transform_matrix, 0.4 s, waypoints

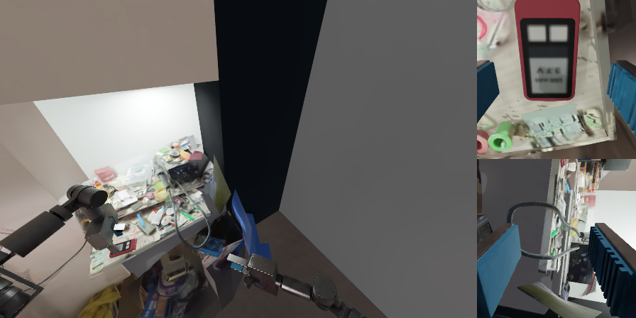R 325 22 91, 41 89 -21, 9 20 98, 44. L 410 519 68, -1 1 -100, -93 -36 0, 69. Base. Camera 56 1 757, 81 0 -58, 0 -100 0
right matrix: -0.910 0.085 0.406 0.325 0.415 0.197 0.888 0.022 -0.005 0.977 -0.215 0.091; gripper: 0.044
left matrix: 0.360 -0.933 -0.010 0.410 -0.933 -0.360 0.012 0.519 -0.015 0.005 -1.000 0.068; gripper: 0.069
base: 0.000 0.000 0.000

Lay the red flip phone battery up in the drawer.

right matrix: -0.911 0.085 0.404 0.325 0.413 0.201 0.888 0.022 -0.006 0.976 -0.219 0.092; gripper: 0.045
left matrix: 0.366 -0.931 0.000 0.415 -0.931 -0.366 0.008 0.511 -0.008 -0.003 -1.000 0.121; gripper: 0.074
base: 0.000 0.000 -0.002
